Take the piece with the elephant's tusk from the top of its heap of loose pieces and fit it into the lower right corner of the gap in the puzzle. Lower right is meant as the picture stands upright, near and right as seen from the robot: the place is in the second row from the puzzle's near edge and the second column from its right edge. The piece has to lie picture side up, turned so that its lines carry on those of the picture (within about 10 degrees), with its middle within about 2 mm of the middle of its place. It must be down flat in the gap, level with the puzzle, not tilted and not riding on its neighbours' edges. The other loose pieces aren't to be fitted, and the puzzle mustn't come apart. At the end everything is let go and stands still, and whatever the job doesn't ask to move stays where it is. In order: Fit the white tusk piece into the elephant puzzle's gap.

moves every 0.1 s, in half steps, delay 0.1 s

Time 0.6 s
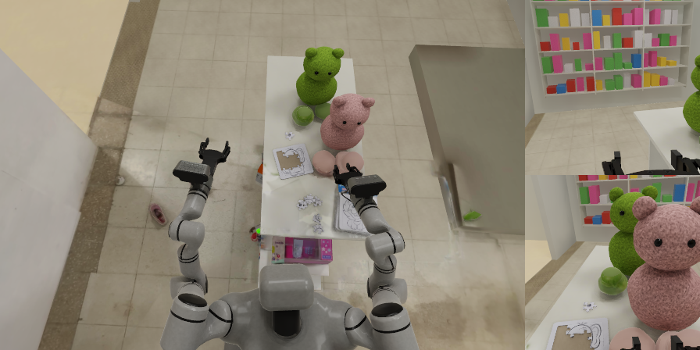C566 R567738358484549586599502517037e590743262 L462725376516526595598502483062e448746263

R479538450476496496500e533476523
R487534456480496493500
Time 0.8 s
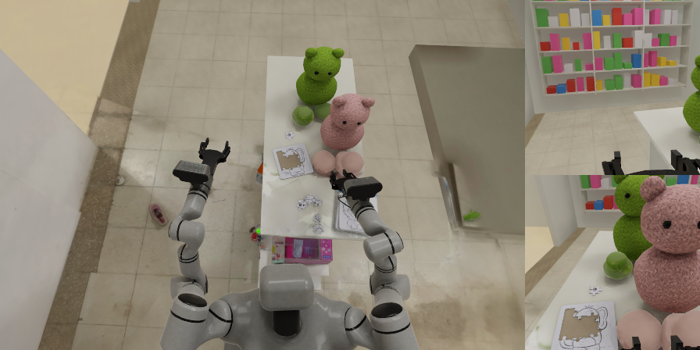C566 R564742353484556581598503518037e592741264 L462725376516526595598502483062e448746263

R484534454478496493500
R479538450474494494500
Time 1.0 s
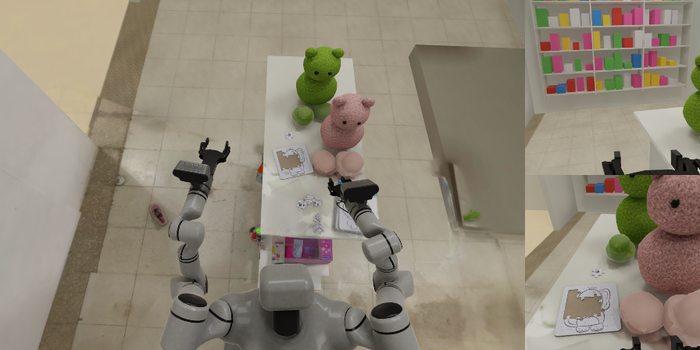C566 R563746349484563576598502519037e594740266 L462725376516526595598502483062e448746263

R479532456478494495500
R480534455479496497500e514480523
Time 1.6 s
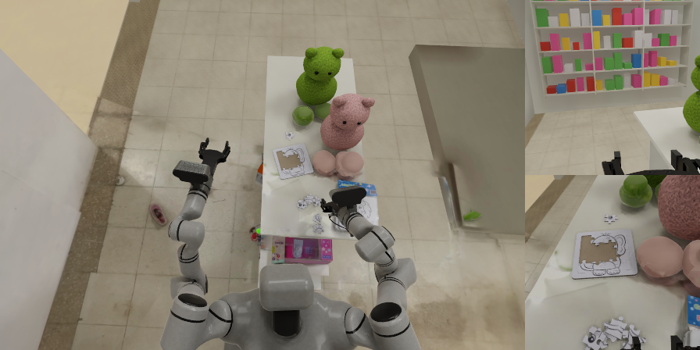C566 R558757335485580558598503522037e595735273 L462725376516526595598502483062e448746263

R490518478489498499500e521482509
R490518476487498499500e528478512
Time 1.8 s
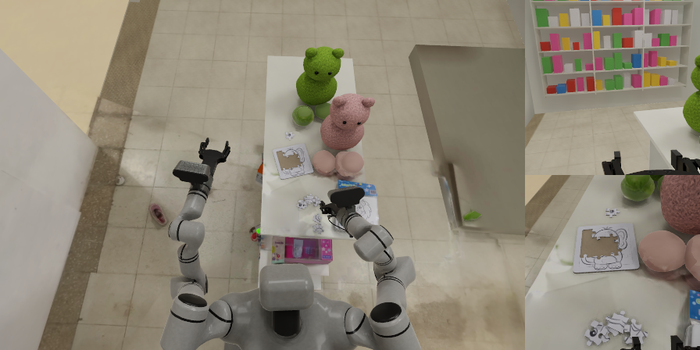C566 R556759332484583554597504522037e596734274 L462725376516526595598502483062e448746263

R499510486493498496500
R497510488493498498500
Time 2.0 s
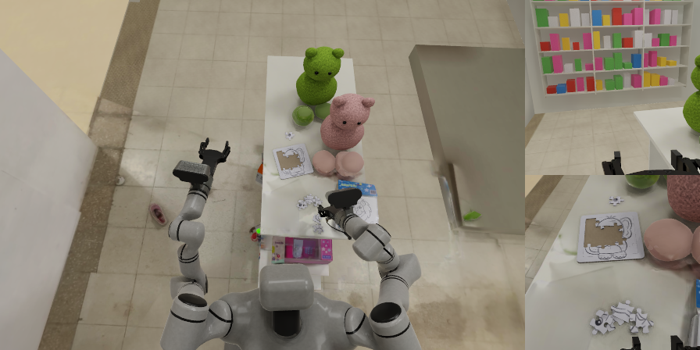C566 R556760331485584552597504523037e597732275 L462725376516526595598502483062e448746263

R495510487494498500500e520482505
R495508487494498500500e527478508
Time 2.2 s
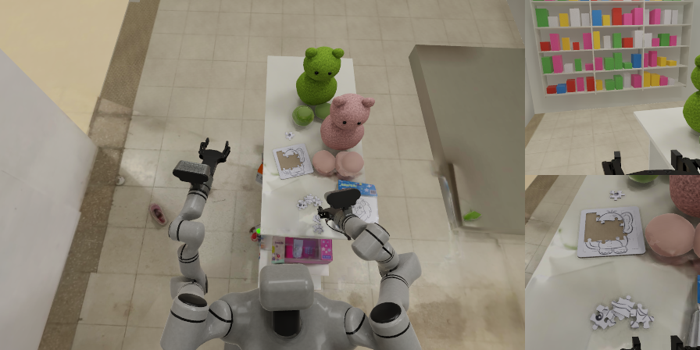C566 R555761329485585550597504523037e598731276 L462725376516526595598502483062e448746263

R500506492
R498506492496500499500
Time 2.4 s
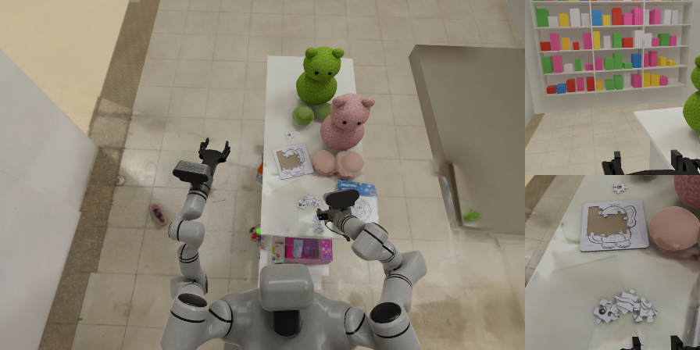C566 R555762328485586548597504524037e600730276 L462725376516526595598502483062e448746263

R496506493e518478508
R497502497e520480507
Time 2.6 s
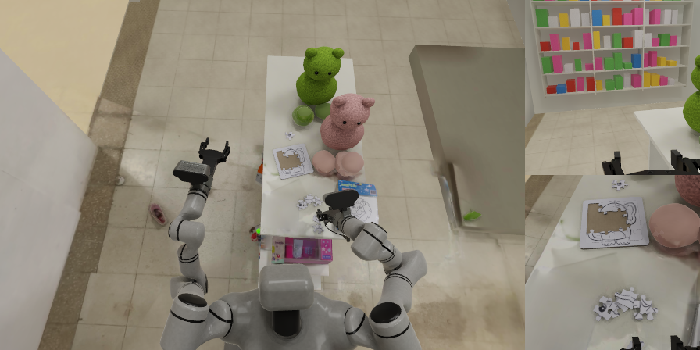C566 R555763327485587547597504523037e601729276 L462725376516526595598502483062e448746263

R505498503
hold
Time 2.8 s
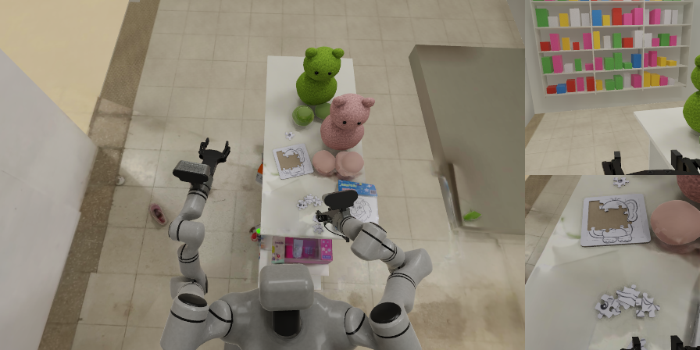C566 R555763327485587546597504523037e602727277 L462725376516526595598502483062e448746263

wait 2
R494510526
R488520552500502500500
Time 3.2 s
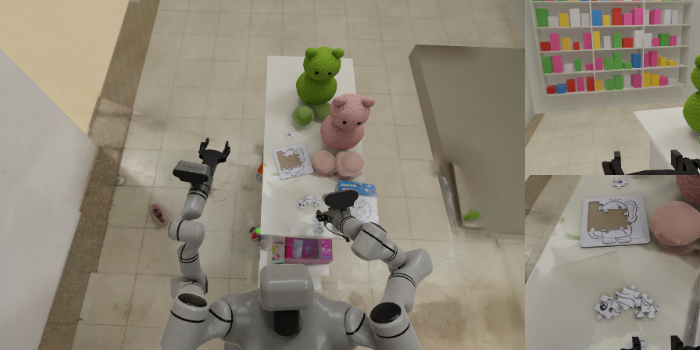C566 R554763328485587546597504524037e602727277 L462725376516526595598502483062e448746263

R487520555
R488526536500504500500
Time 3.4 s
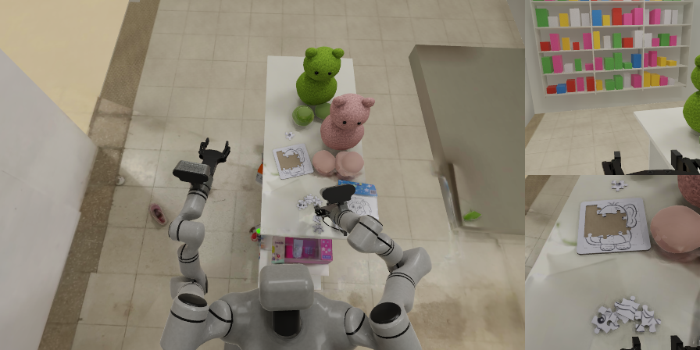C566 R554766333485587546597504523037e602727277 L462725376516526595598502483062e448746263

R493530522e498504499
R494530516e501504496
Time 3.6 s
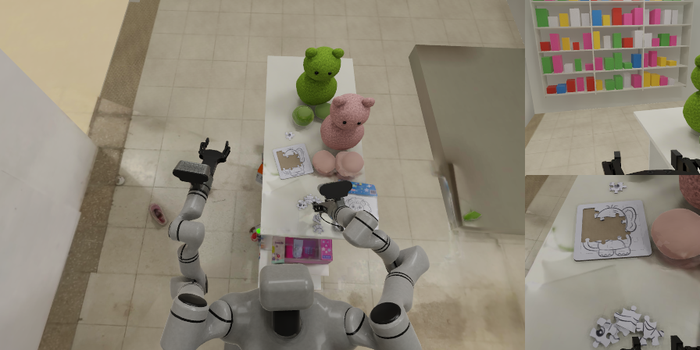C566 R553768337486587547597504522037e601727278 L462725376516526595598502483062e448746263

R500524515
R501520512500502500500
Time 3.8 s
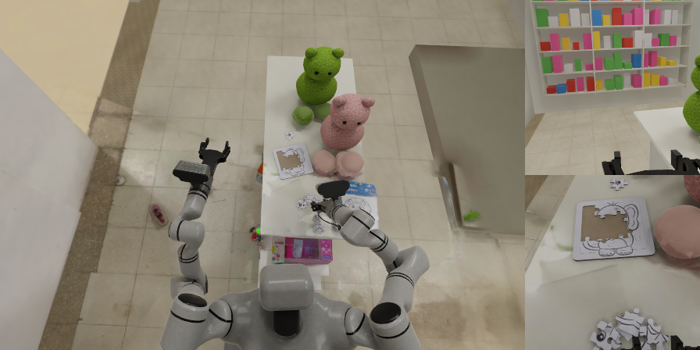C566 R552771338486587547598504522037e601728277 L462725376516526595598502483062e448746263

R498516509
R498514507
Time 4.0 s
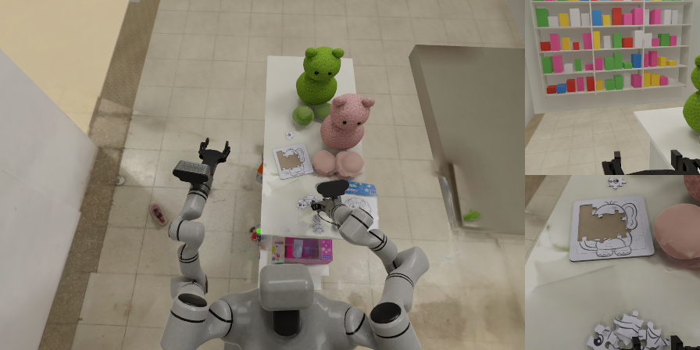C566 R552773339486587547598504521037e601728277 L462725376516526595598502483062e448746263

R497514503
R498516500
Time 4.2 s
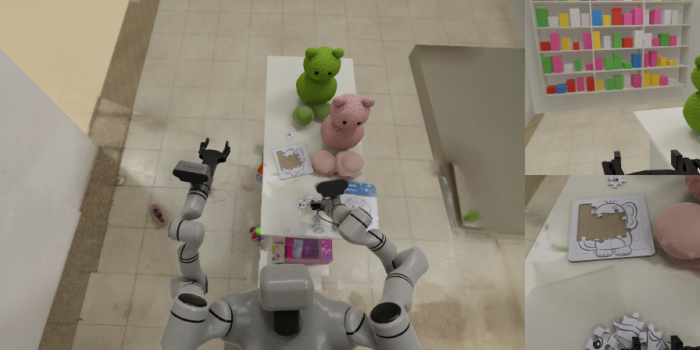C566 R552774340486587547598504521037e601729276 L462725376516526595598502483062e448746263

R500516500
R500510500
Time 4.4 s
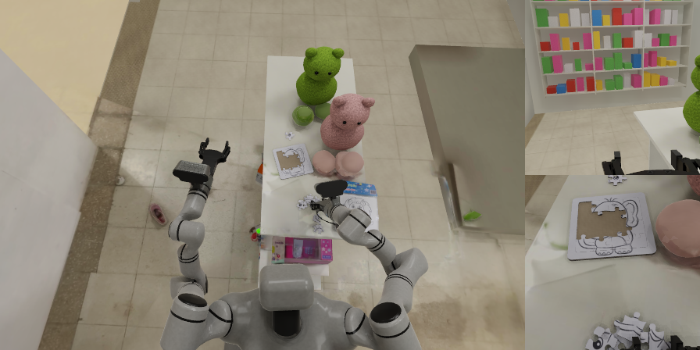C566 R552776340486587547598504521037e601729276 L462725376516526595598502483062e448746263

hold
hold
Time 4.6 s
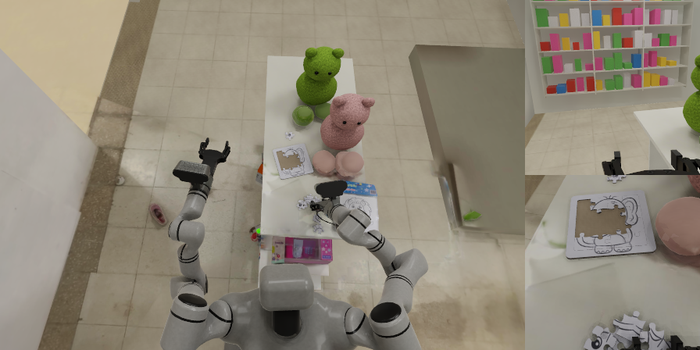C566 R552776340486587547598504521037e601730275 L462725376516526595598502483062e448746263

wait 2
R500502500
R500506500500502500500
R500506498500502500495
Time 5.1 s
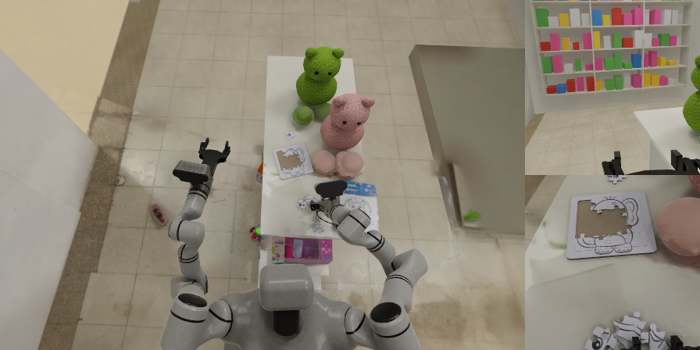C566 R552776340486587547598504521037e601730275 L462725376516526595598502483062e448746263

R501504496498502500495
R500504494496500501495
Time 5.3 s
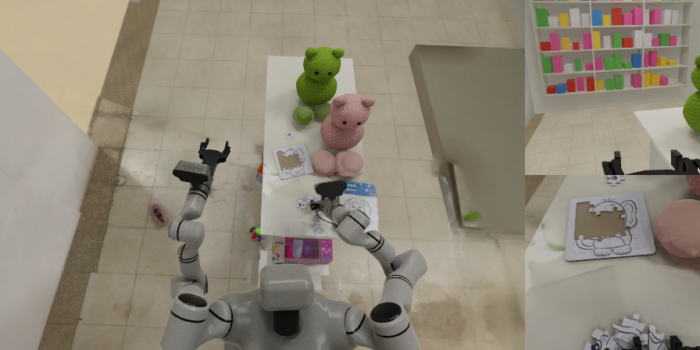C566 R552776341487587548598504520035e600730275 L462725376516526595598502483062e448746263

R499504494498500500495
R499504496498500499495
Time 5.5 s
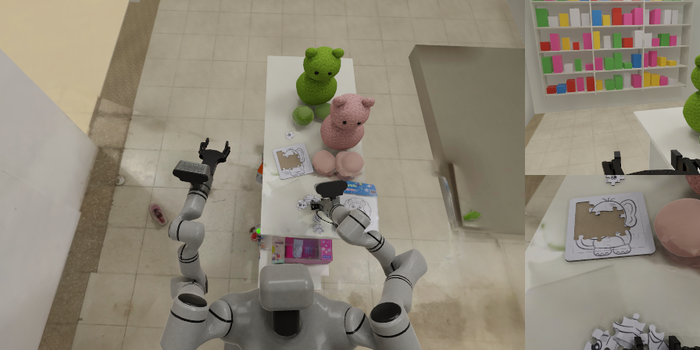C566 R552776341487587548598504520031e600730275 L462725376516526595598502483062e448746263

R499504496498500500495
R499502496498500500495
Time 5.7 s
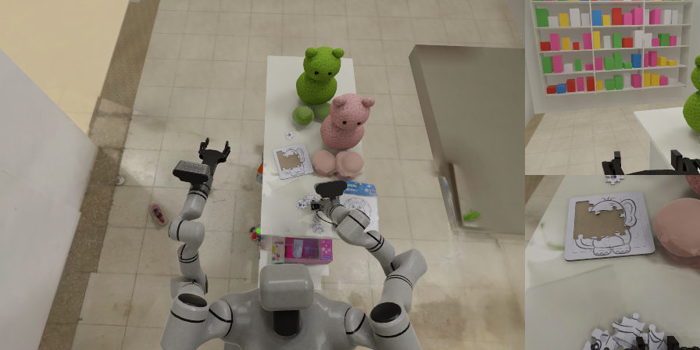C566 R552777341487587547598504520028e600730275 L462725376516526595598502483062e448746263

R499502496498500500495
R499502496498500500495
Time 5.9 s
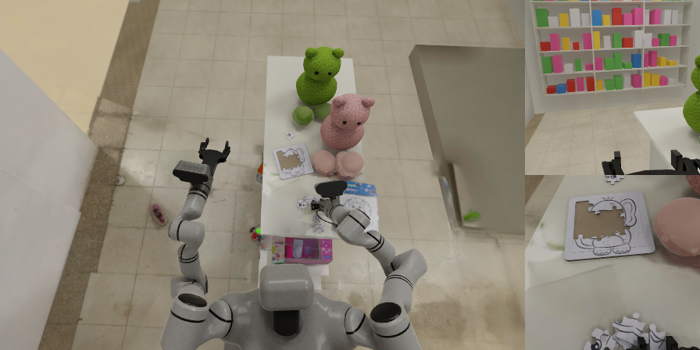C566 R552777341487587547598504520026e600730275 L462725376516526595598502483062e448746263

R500502498500500500495
hold
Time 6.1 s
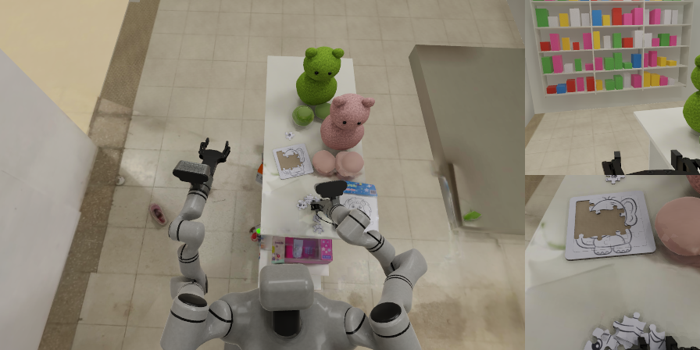C566 R552777340487587547598504520025e600730275 L462725376516526595598502483062e448746263

R501502498500500498509
hold
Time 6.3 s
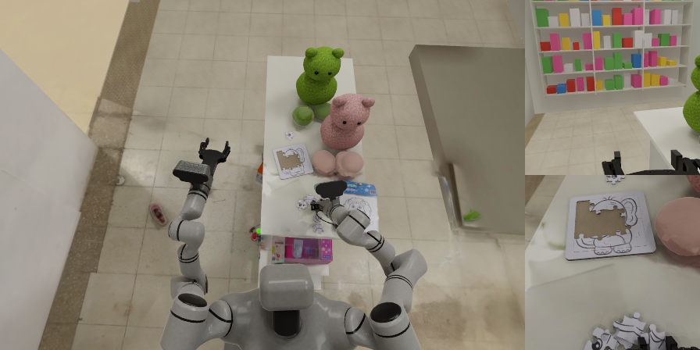C566 R552777340487587547598504520025e600730275 L462725376516526595598502483062e448746263

hold
hold
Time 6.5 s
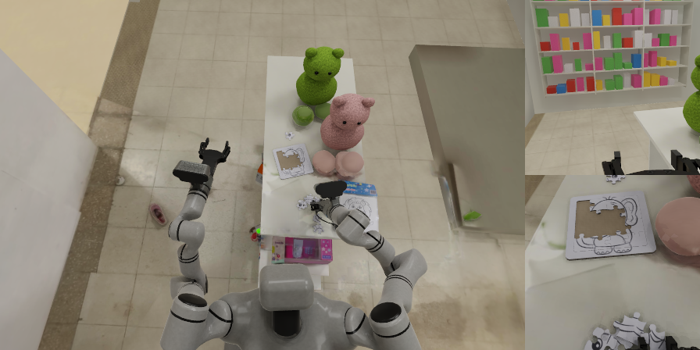C566 R552777340487587547598504520025e600730276 L462725376516526595598502483062e448746263

hold
R492474518
R483446539499498496500
R473446567503496495500
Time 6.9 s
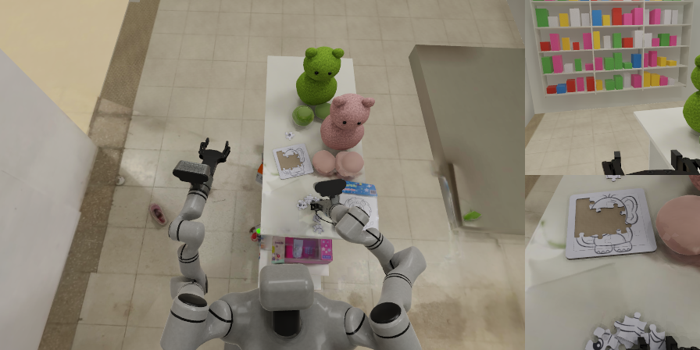C566 R551775341487588545598504520025e599728278 L462725376516526595598502483062e448746263

R471466573505496495500
R475480566
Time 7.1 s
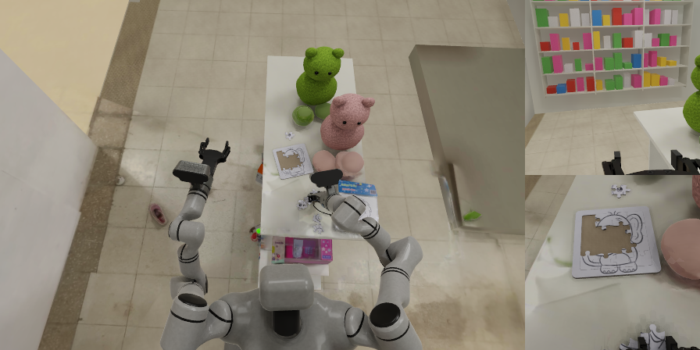C566 R548771347489589545598502521025e595724284 L462725376516526595598502483062e448746263

R472484567
R471488573503498497500
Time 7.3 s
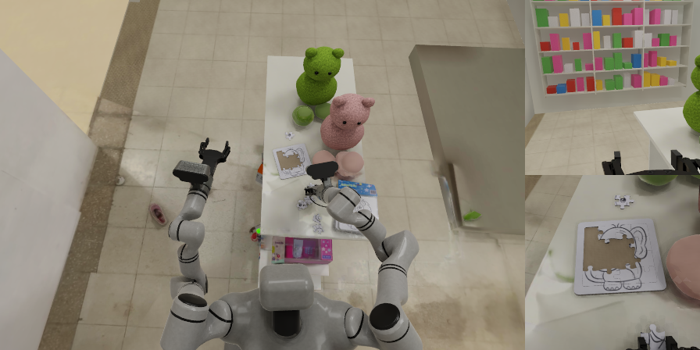C566 R546770353489589545598501522025e592721288 L462725376516526595598502483062e448746263

R470488568
R470490568
